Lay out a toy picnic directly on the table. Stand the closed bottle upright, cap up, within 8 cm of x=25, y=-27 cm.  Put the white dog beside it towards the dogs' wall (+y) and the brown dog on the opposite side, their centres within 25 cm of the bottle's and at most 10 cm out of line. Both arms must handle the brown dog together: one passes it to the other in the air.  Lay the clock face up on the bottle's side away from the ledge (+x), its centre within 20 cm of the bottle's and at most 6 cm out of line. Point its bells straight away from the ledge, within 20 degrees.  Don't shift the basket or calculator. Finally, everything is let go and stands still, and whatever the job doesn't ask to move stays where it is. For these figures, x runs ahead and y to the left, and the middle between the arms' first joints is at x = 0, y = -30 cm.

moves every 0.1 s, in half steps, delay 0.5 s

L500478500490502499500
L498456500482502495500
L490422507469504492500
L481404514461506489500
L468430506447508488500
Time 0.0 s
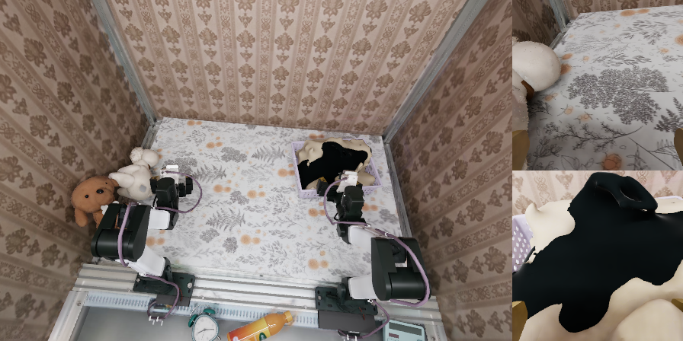C557 R583710377504534594600503495097 L422720385478538590597516517098

L461470489433510485500
L452506478425512486500
L446520480425516484500
L442536482427518484500
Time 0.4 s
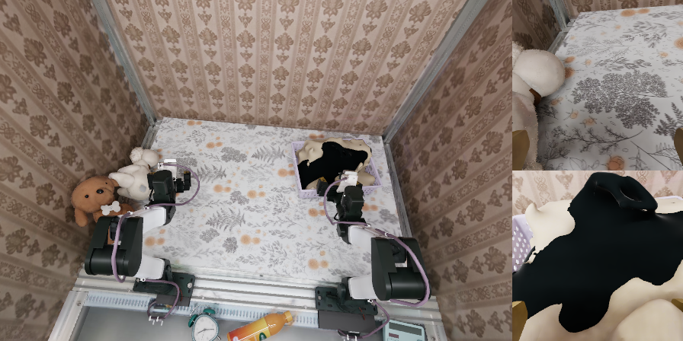C557 R583710377504534594600503495097 L420711387479544587597516515098

L441536485433518483500
L461530483447518484500
L463524485451518486500
L465518487455518485500
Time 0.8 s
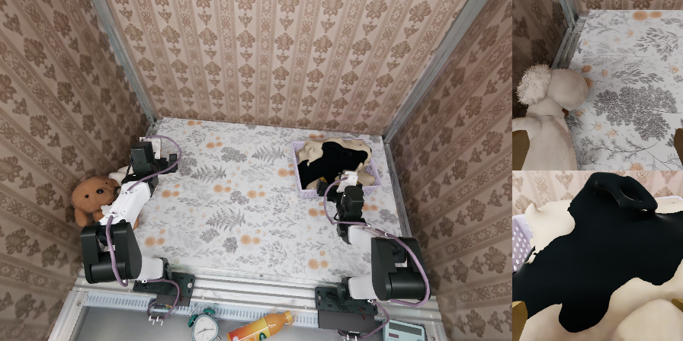C557 R583710377504534594600503495097 L410698392481562576598513513098

L459512493459516487500
L477512484469512488500
L486512479471512488500
L490510481473510488500
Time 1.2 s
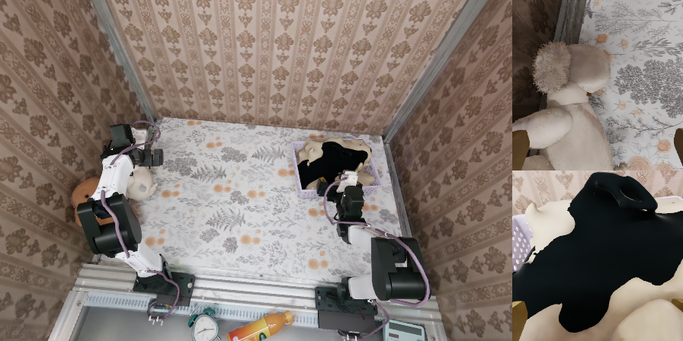C557 R583710377504534594600503495097 L398701394488582556599510507098

L483506491475510490500
L483510487477508490500
L491510483479508490500
L499508482483506489500
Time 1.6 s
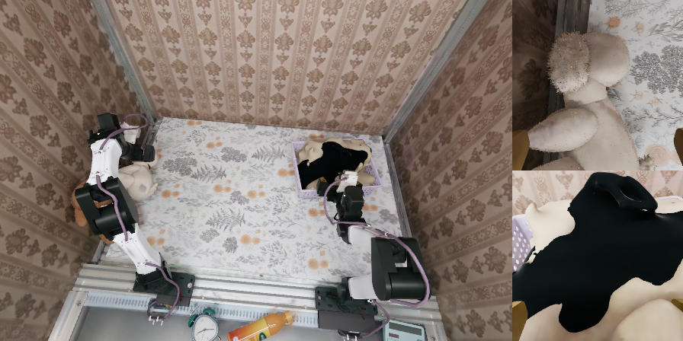C557 R583710377504534594600503495097 L390702396493590543600507502098

L499506484483506491500
L497506488483506491500
L491506491483506491500
L493508487483506491500
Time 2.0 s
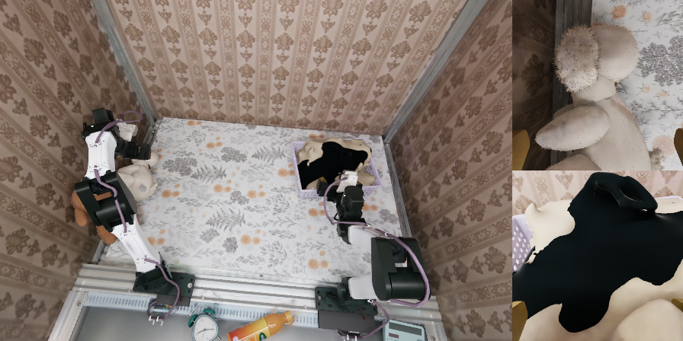C557 R583710377504534594600503495097 L386702397495593535600505500098

L499510482485504491500
L504508480487504491500
L507508481491504493500
L505506486493504492500
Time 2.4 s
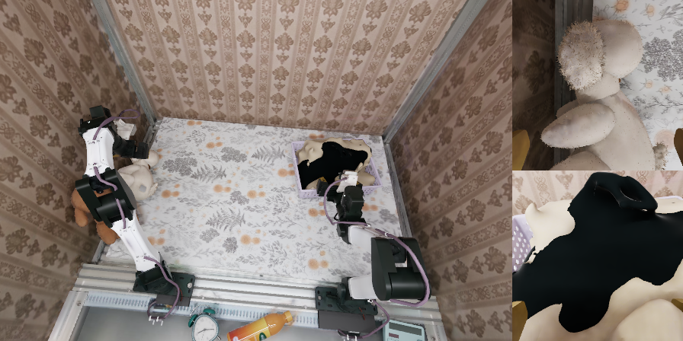C557 R583710377504534594600503495097 L384702397497595531600504499098

L505506486493504492500
L505506486493504492500
L507506487493504492500
L507506487493504492500
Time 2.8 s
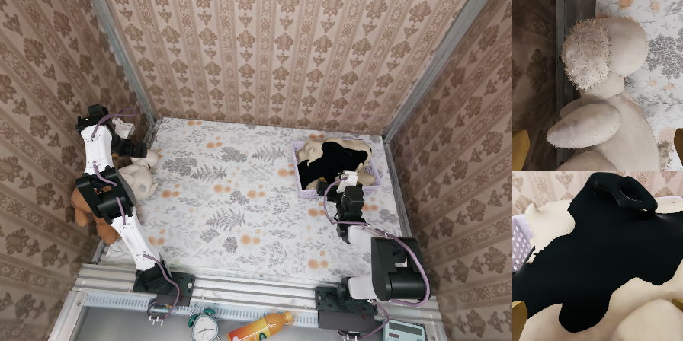C557 R583710377504534594600503495097 L383703397498596528600503498098

L507506487493504492500
L507506487493504492500
L507506487493504492500
L505506490494502494500
L504504494
L504502496
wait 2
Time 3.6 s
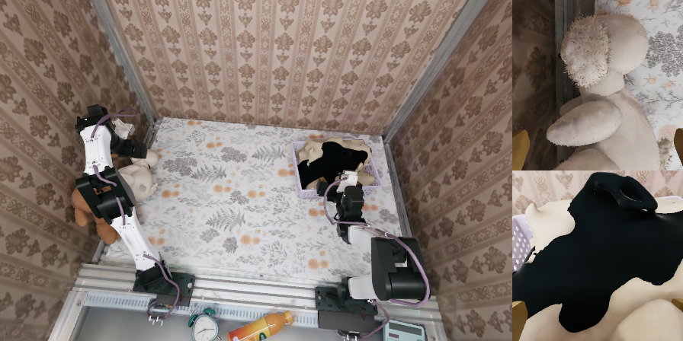C557 R583710377504534594600503495097 L383703396499596527600502497098

hold
L501518508
L501538514500496500500
L500562520500492500500
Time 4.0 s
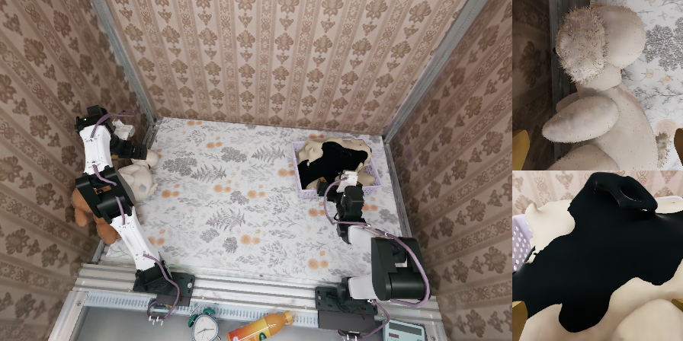C557 R583710377504534594600503495097 L383703395500597525600501497098

L500582526502490500500
L496584530502488500500
L495574535506488502500
L495556537508490503500
L498546532508492505500
L500544530506494506500
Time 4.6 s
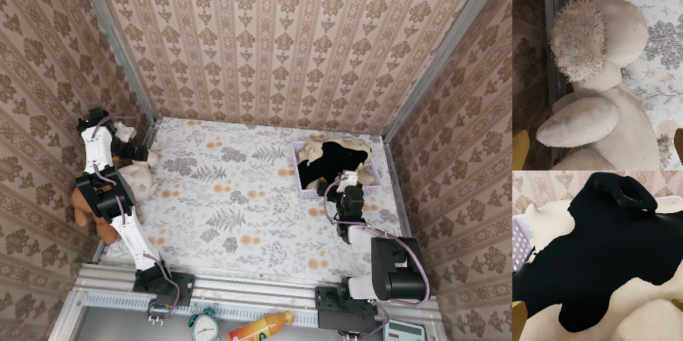C557 R583710377504534594600503495097 L383708395501597523600499497098

L502546526504494504500
L500538520502494504500
L499536518502494504500
L501532516502494504500
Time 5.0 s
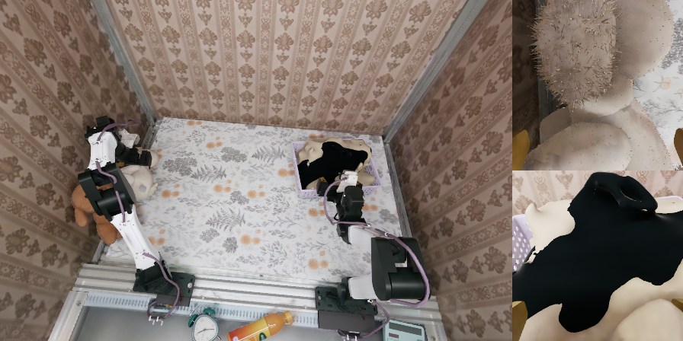C557 R583710377504534594600503495097 L382718397502597523600498501098

L501534514502494504500
L503532512502494504500
L503534512502494504500
L503532514502496504500
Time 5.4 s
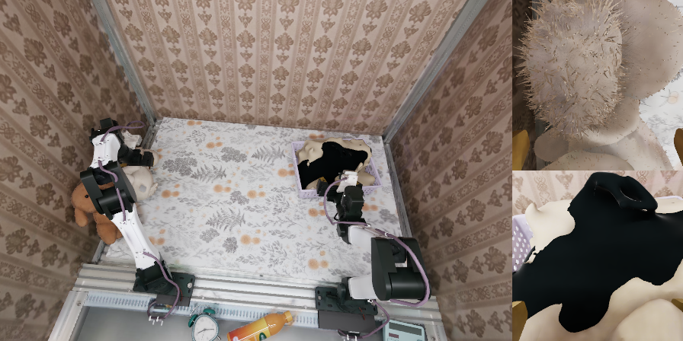C557 R583710377504534594600503495097 L382723399501597524600498501098

L501532514502496504500
L503530512
L503524510
L503518508
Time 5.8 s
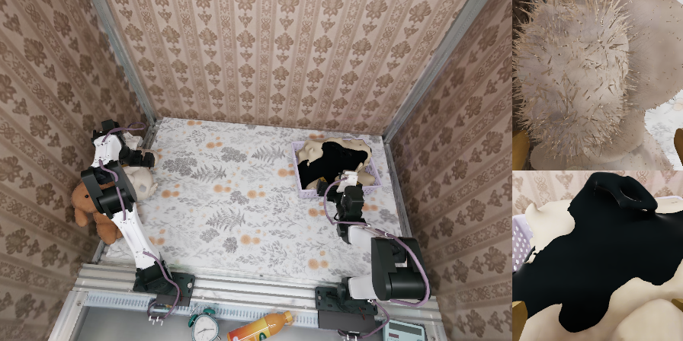C557 R583710377504534594600503495097 L382726400501597524600498501098

L503516508
L505516508
L505516508
L505516508
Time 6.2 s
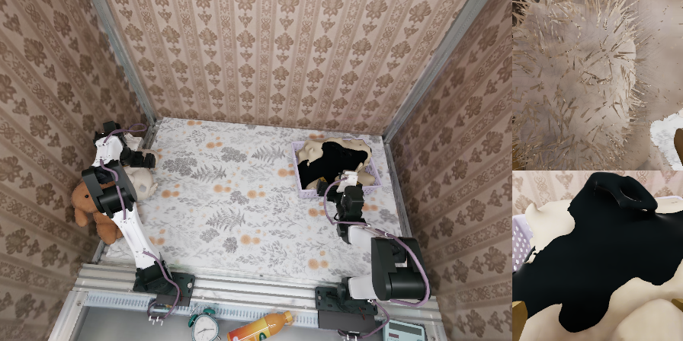C557 R583710377504534594600503495097 L382728401501597525600498501098

L504516506
L502516506
L502514504
L498512504
L500512502
L500512502
L500512502
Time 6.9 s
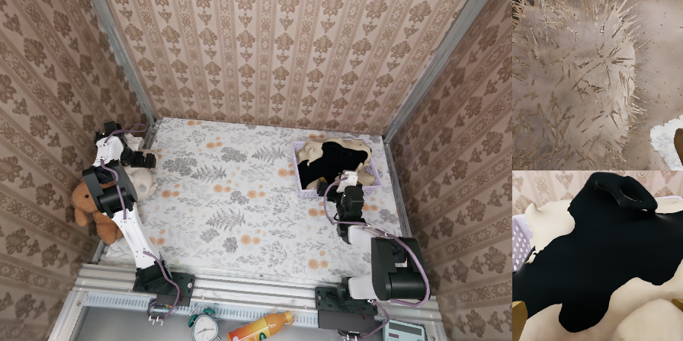C557 R583710377504534594600503495097 L382729402501597525600499501098

L500510502
L500512502
L500510502
L498508500
L498508500
L498508498
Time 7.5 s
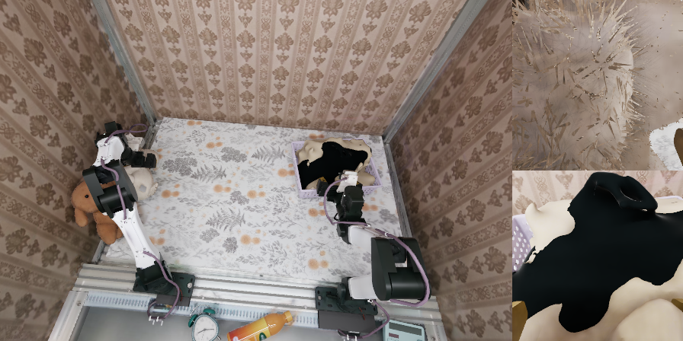C557 R583710377504534594600503495097 L382729402501597526600499502098

L498508500
L498508498
L498508500
L498508500
L498508500
L498506498
L498506500498496502460
L498506498498498502460
L500506498498498502460
L498506498498498502460
L498506498498500502460
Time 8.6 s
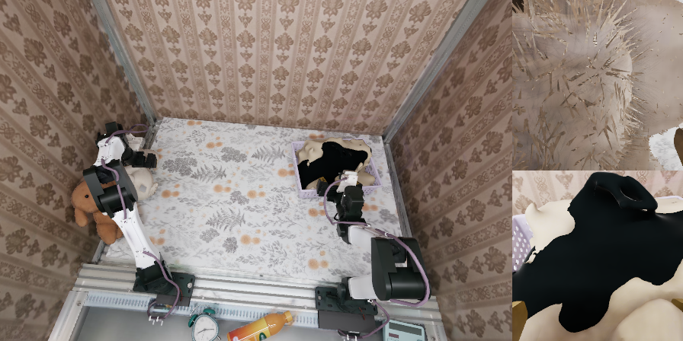C557 R583710377504534594600503495097 L383729402501597526600499502098

L500506496496502502460
L498506496496502502460
L500506496496502502460
L516488495
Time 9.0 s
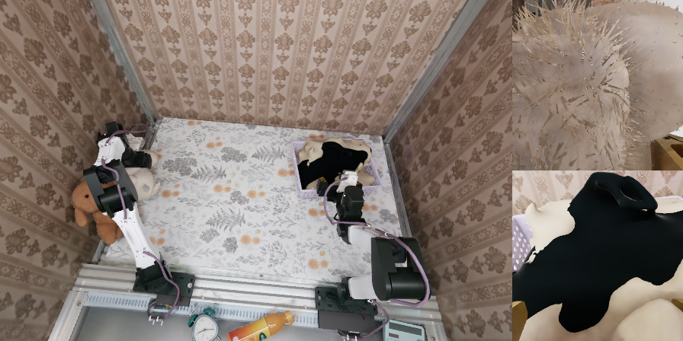C557 R583710377504534594600503495097 L383729402500597526600498504052

L532472494
L558460492
L581450490
L595442485
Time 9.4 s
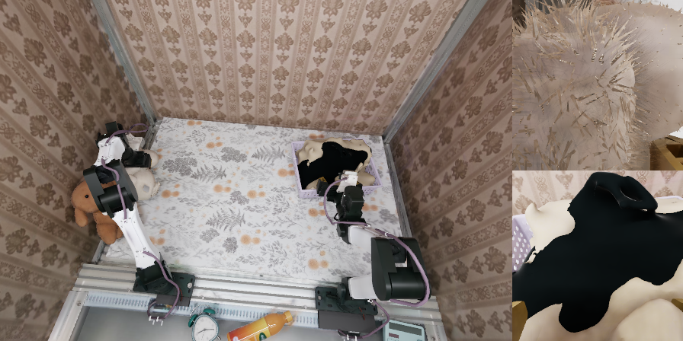C557 R583710377504534594600503495097 L383729403501596526600498504050

L569442479
L558432473502496504490
L558426471504494506490
L566422467506496506490
L554428478506496506490
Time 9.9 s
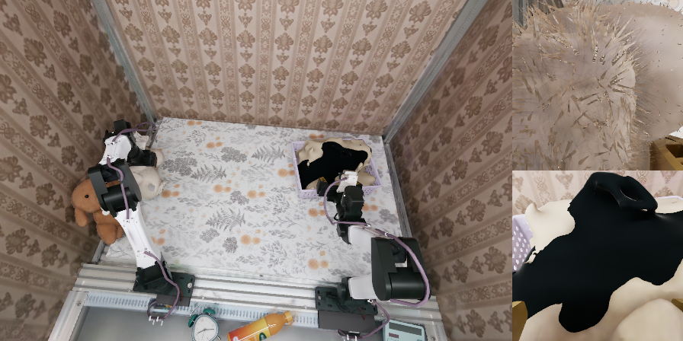C557 R583710377504534594600503495097 L391729404501597525600499501049

L558436467506500504490
L555446456506502504490
L562448443504504504490
L547444460508502503490
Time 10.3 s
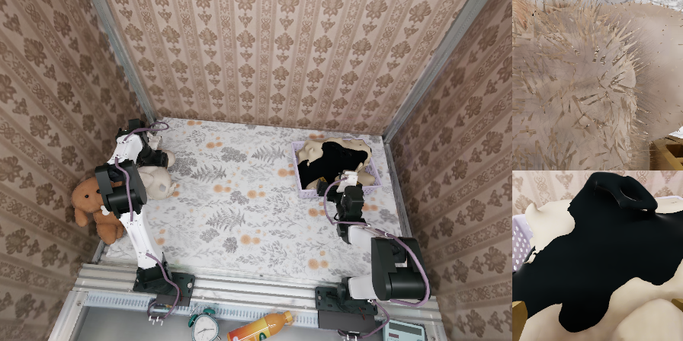C557 R583710377504534594600503495097 L403726401502597522600498500049

L547444464512506503490
L547452454510506503490
L554458442510510503490
L543456463512508503490
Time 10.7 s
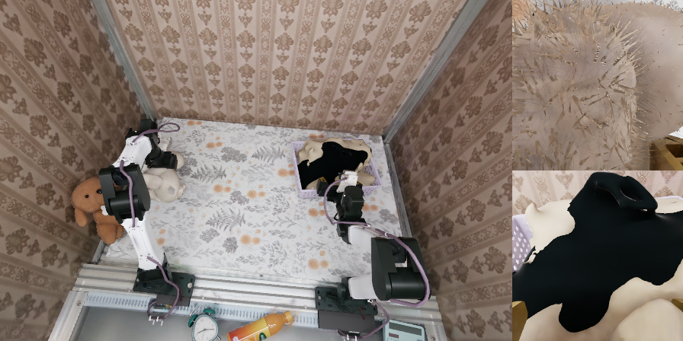C557 R583710377504534594600504495097 L414723396503598521600497497049

L544456467516508503490
L543458465516508503490
L554462450514510503490
L545460464514508503490
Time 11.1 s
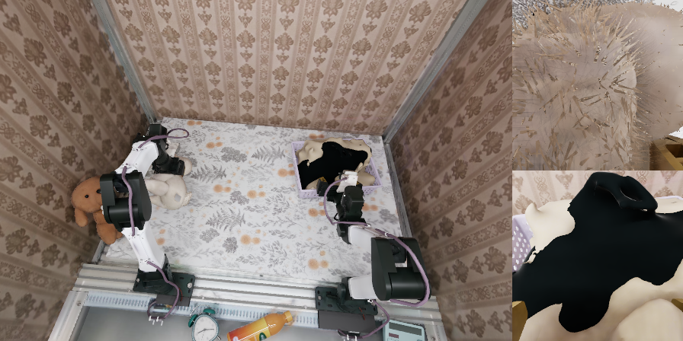C557 R583710377504534594600504495097 L424721388504598519600497492049

L544460467516506503490
L543464463514506501490
L552468450512508501490
L538466467514506501490
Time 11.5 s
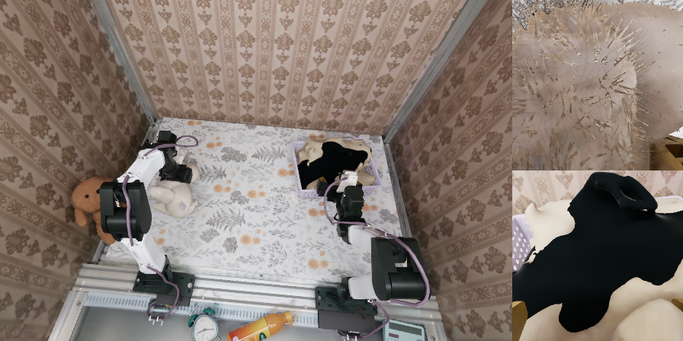C557 R583710377504534594600504495097 L432721379506598519599497485049

L538474467514506501490
L538484467514504501490
L530488472512504501490
L527496480514502499490
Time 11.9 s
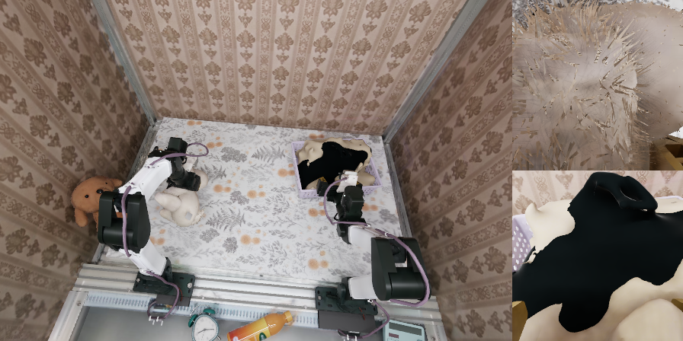C557 R583710377504534594600504495097 L442720372507598519598497478049

L517500493516500499490
L510498497514498501490
L510496505516498499490
L505496514516498499490
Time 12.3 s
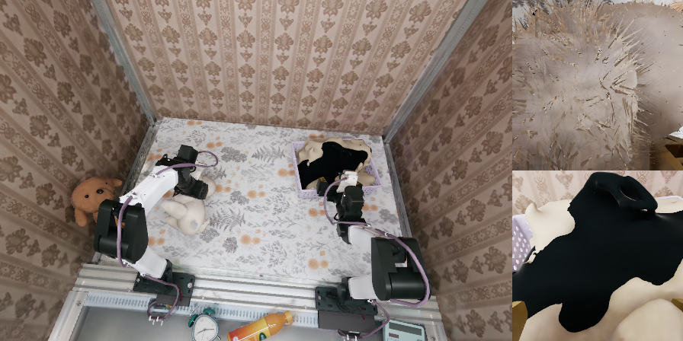C557 R583710377504534594600504495097 L450720364508598518596497472049

L501500510516498499490
L501498510514498499490
L501494512514498501490
L501492514514498501490
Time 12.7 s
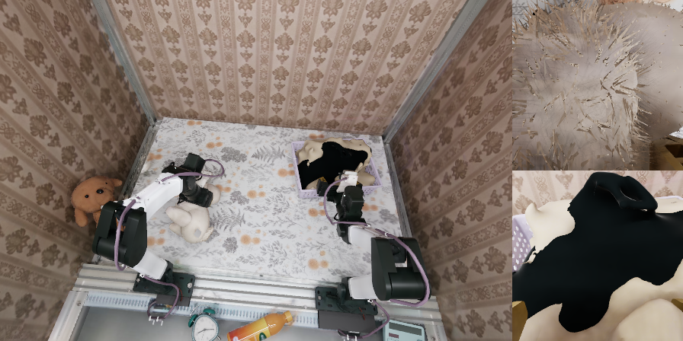C557 R583710377504534594600504495097 L453725360509598517595497470049

L501496512512498501490
L499500510510498499490
L499500510510498501490
L499496510510498501490
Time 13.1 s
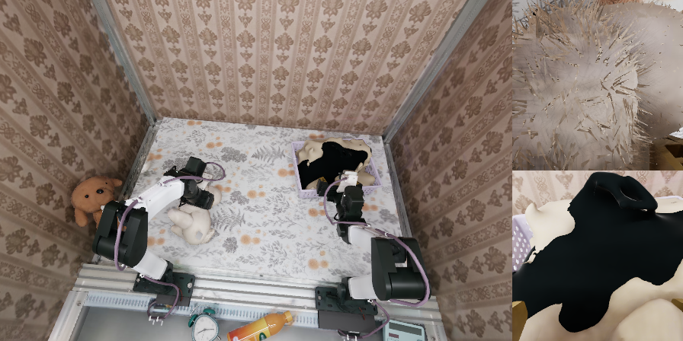C557 R583710377504534594600504495097 L453728359509598519595497470049

L497496508508498501490
L496496504506498502490
L494496504506498502490
L494494502
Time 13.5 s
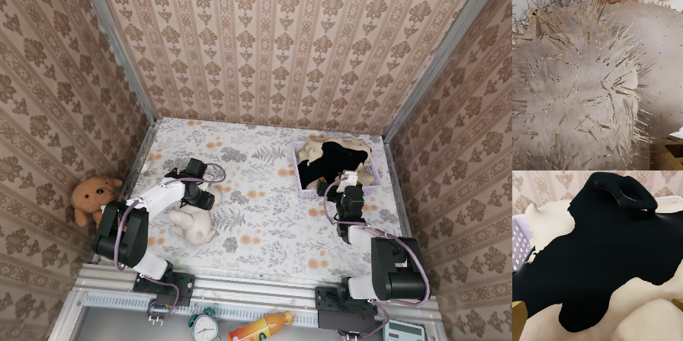C557 R583710377504534594600504495097 L454729360509597521595497469049

L494494502
L494494502
L494494502
L494494502
